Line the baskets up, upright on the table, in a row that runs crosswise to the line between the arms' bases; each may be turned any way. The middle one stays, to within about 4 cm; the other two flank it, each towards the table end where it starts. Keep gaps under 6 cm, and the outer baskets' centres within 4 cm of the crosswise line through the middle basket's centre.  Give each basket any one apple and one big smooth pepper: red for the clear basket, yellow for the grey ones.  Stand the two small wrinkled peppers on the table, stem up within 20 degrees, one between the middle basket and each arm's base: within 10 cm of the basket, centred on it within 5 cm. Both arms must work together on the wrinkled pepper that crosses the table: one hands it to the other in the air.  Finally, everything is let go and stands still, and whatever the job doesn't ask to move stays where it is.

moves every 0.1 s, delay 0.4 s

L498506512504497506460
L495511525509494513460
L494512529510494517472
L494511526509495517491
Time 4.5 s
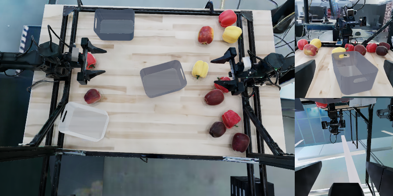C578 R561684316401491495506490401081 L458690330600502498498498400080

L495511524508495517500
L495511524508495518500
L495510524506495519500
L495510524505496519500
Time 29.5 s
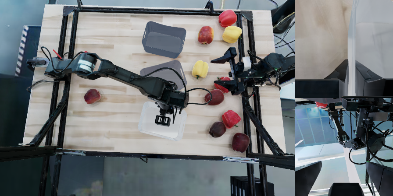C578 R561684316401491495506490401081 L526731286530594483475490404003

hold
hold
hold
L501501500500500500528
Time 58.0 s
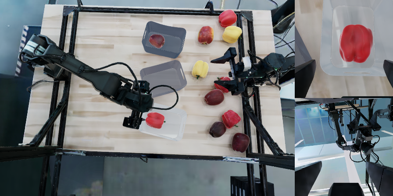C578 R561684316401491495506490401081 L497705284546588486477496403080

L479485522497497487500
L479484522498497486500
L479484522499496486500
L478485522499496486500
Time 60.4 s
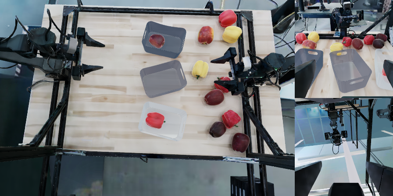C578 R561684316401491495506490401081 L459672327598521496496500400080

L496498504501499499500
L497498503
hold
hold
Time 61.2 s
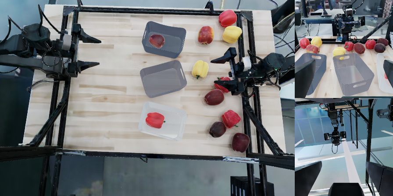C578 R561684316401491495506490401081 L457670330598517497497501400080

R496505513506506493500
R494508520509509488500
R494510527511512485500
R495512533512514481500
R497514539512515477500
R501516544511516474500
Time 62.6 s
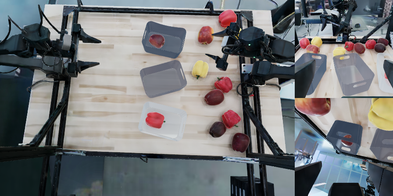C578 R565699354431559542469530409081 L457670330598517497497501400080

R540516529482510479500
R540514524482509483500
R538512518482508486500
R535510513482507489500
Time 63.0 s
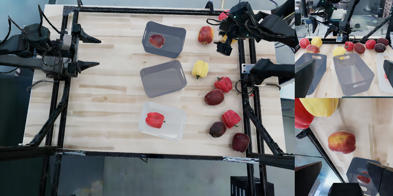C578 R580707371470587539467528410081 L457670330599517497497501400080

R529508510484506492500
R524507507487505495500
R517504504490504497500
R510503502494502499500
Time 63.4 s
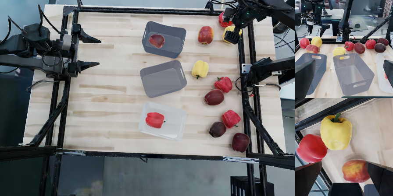C578 R596712379494598516460513409081 L457670330598517497497501400080

R504501501
hold
hold
hold
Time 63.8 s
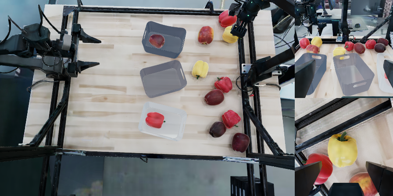C578 R605715381500600500454500411081 L457670330598517497497501400080

hold
R500506500500501500500
R499512500
R500515500500502500500
R500515501
R500513501500502500500
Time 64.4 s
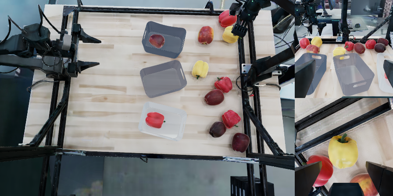C578 R605715381500600498454499411081 L457670330598517497497501400080

R499512500
R500510500
R500509500
R500509499
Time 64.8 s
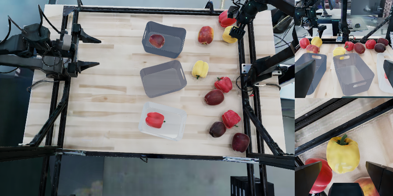C578 R605721381500600499453499412081 L457670330598517497497501400080

R500508500
R501507500
R500507500
R500506500
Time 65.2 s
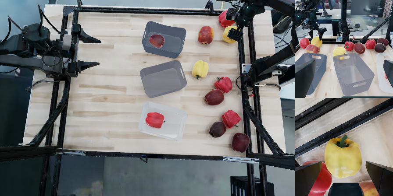C578 R605724381500600499452499412081 L457670330598517497497501400080

R501505500
R501505500
R500506499
R500505500
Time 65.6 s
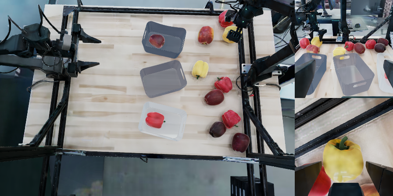C578 R605727381500600499452499412081 L457670330598517497497501400080

R500505500
R500505500
R500505500
R500505500
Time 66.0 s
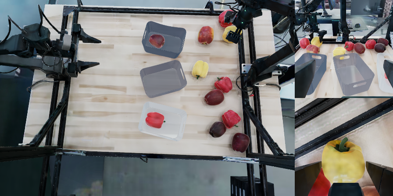C578 R605729381500600499452499412081 L457670330598517497497501400080

R500506500
R500505500
R500502500
hold
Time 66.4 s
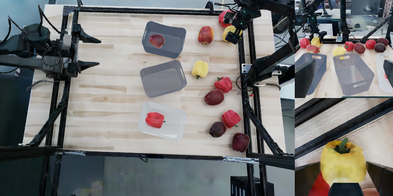C578 R605731381500600499452499412081 L457670330598517497497501400080

hold
hold
R500500500500501500460
R501501499500501500460
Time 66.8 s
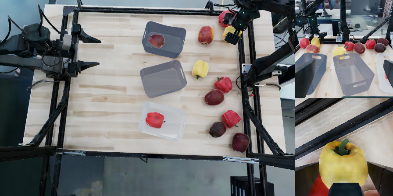C578 R605732381500600499452499412081 L457670330598517497497501400080

R500500500500500500460
R500500500500500500460
R500499500500500500460
R501500499500500500460
R500494500
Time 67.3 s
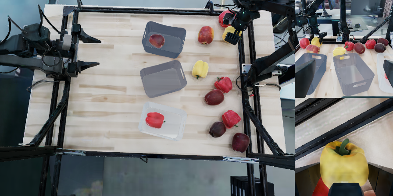C578 R605733381500600499451499413071 L457670330598517497497501400080

R500488500
R500485500
R500485499
R500486499
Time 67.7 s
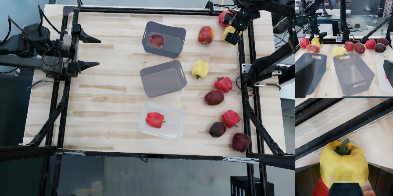C578 R605732381500600499451499413071 L457670330598517497497501400080

R500486500
R500486500
R500485500
R500485499
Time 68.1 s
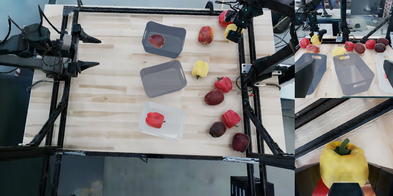C578 R605727381500600499451499413071 L457670330598517497497501400080

R500486499
R501486500
R501485500
R500485500
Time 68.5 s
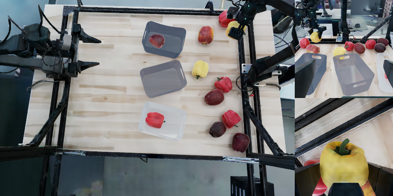C578 R605721381500600499452499412071 L457670330598517497497501400080

R500485500
R500486500
R500485500
R500486500
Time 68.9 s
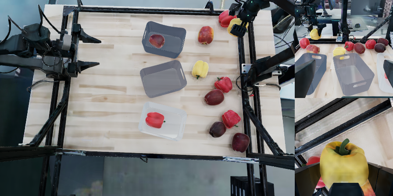C578 R605715381500600499452499412071 L457670330598517497497501400080

R500485499
R501485499
R500486499
R500492500
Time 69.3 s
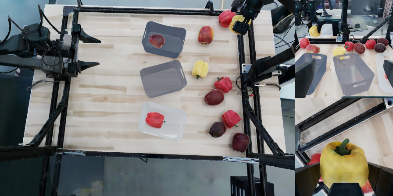C578 R605710381500600499452499412071 L457670330598517497497501400080

R500498500
hold
hold
hold
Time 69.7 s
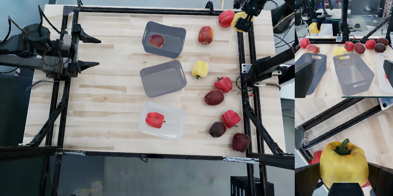C578 R605704381500600499452499412071 L457670330598517497497501400080

R495499502
R481497507500498500490
R461494512500496501490
R441494513500494501490
R424496509500493500490
R411499499500492500490
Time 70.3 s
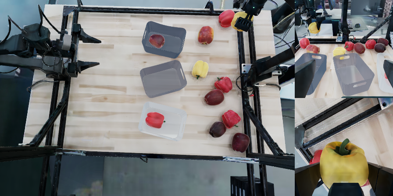C578 R603704382500600499452499412071 L457670330598517497497501400080

R405503487500491501490
R406507474500491501490
R413511464500492500490
R427512459500494500490
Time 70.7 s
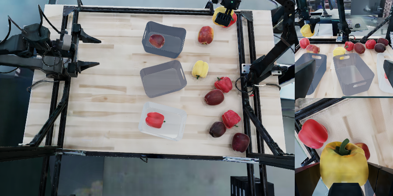C578 R578702387500600499460499408071 L457670330598517497497501400080

R446511463500495500490
R468507476
R487503490
R498500499
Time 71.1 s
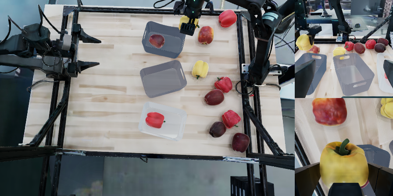C578 R542706377500600499471499404071 L457670330598517497497501400080

hold
hold
hold
hold
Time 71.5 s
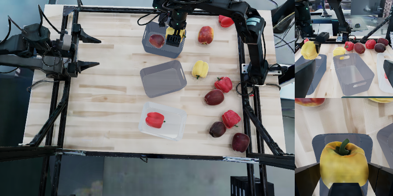C578 R530709369501600499475499403071 L457670330598517497497501400080

hold
R500506500
R500512500
R500515501
R500515501
R500514501
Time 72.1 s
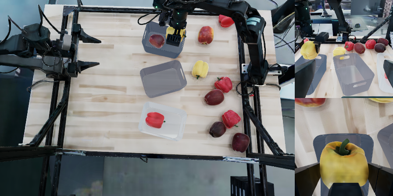C578 R531709369501600499474499403071 L457670330598517497497501400080

R501513501
R500511501
R500510501
R500509501
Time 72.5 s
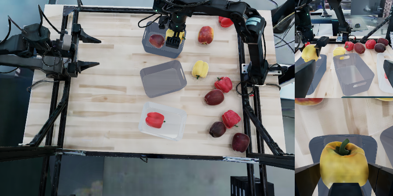C578 R531715369501600499474499403071 L457670330598517497497501400080

R500509500
R500508500
R501508500
R501507500
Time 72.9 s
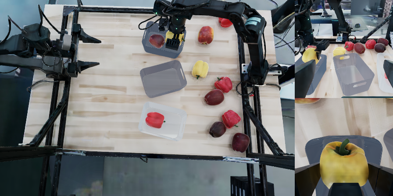C578 R531719369501600499474499403071 L457670330598517497497501400080

R500506500
R500506500
R500506501
R500506501
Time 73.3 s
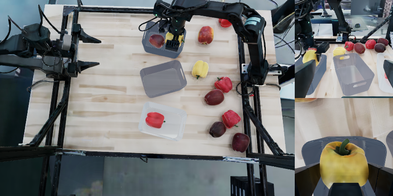C578 R531722369501600499474499403071 L457670330598517497497501400080

R500505500
R501505500
R500506500
R500506500
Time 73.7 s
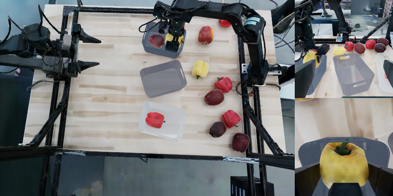C578 R531724369501600499474499403071 L457670330598517497497501400080

R500506500
R500505500
R500504500
R501502501
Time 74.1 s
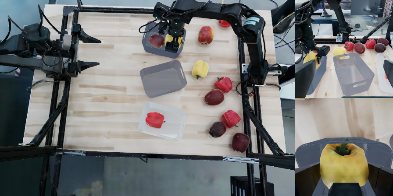C578 R531726369501600499474499403071 L457670330598517497497501400080

hold
hold
hold
hold
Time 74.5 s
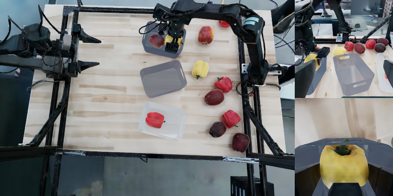C578 R531728369501600499474499403071 L457670330598517497497501400080

R500500500500500500514
R500500500500500500511
R500501500500500500510
hold
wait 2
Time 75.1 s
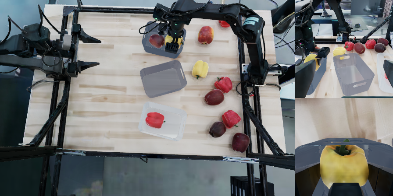C578 R531728369501600499474499403075 L457670330598517497497501400080

hold
R500494500
R501488499
R500484500
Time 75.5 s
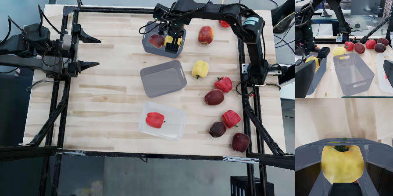C578 R531728369501600499474499403080 L457670330598517497497501400080

R500484499
R500484500
R500486500
R501486500
R501485499
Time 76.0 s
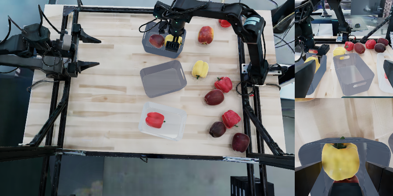C578 R531723369501600499474499403080 L457670330598517497497501400080

R500484499
R500484500
R500484500
R501486500
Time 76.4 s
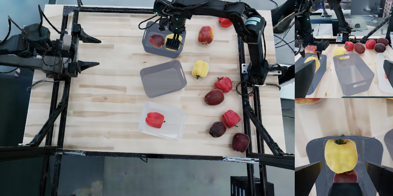C578 R531718370501600499474499403080 L457670330598517497497501400080

R500492500
R500497500
hold
hold
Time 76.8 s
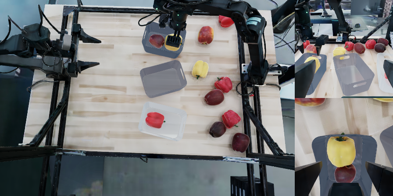C578 R531712369501600499474499403080 L457670330598517497497501400080

hold
R501500498500498500500
R503500490501492499500
R507500480502484498500
R511500471503476497500
R516502465504470495500
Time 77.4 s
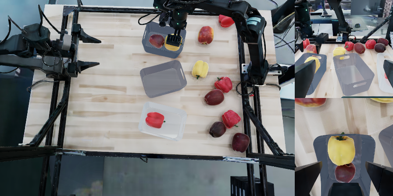C578 R531710369501600499474499403080 L457670330598517497497501400080

R521503461505465494500
R526504459505461493500
R531506460505460493500
R533507464505459493500
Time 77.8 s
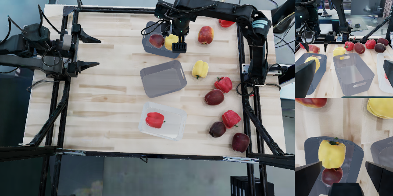C578 R534710360504600502499502400080 L457670330598517497497501400080

R534508469505460493500
R534510474504463493500
R532510480504467493500
R527508485504472494500
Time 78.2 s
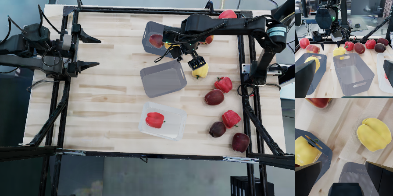C578 R545712344509599511551505414080 L457670330598517497497501400080

R520506490503479496500
R512504495502488497500
R505502498500495499500
hold
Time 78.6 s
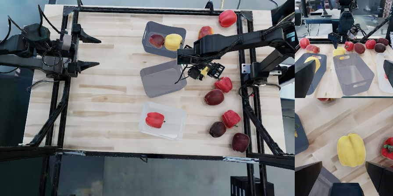C578 R558715334511597520586501450080 L457670330598517497497501400080

hold
hold
hold
R500506501
